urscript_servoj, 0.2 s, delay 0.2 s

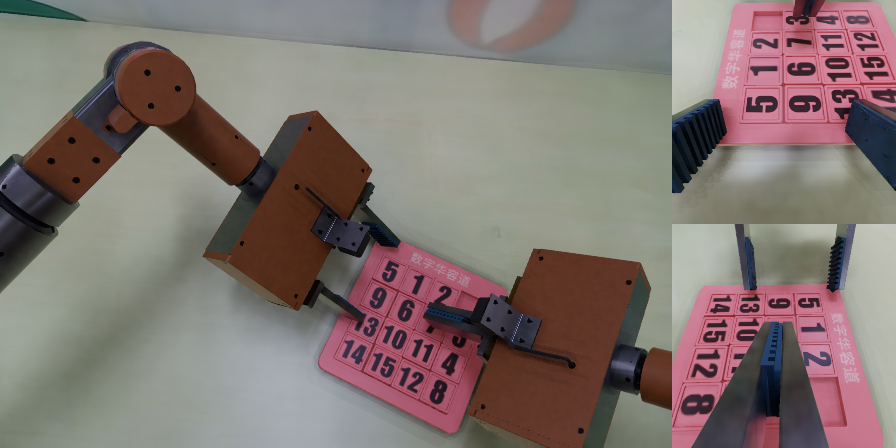R joints 89 -104 -81 -105 34 85 -71, 344 -70 48, 37 67 -64, 88 -47 1, 0. L joints -116 -93 133 -80 -58 86 70, 396 -1 26, -32 -63 -71, -89 45 0, 79. Camera 242 41 556, 37 -2 -93, -1 -100 1
servoj([1.5534, -1.8118, -1.4161, -1.8266, 0.5923, 1.4838, -1.2466]) # right
rq_move(255) # right
servoj([-2.0171, -1.6194, 2.3241, -1.4036, -1.0099, 1.5047, 1.2239]) # left
rq_move(25) # left

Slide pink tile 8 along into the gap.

servoj([1.4697, -1.8086, -1.4284, -1.8543, 0.6148, 1.4409, -1.2822]) # right
rq_move(26) # left
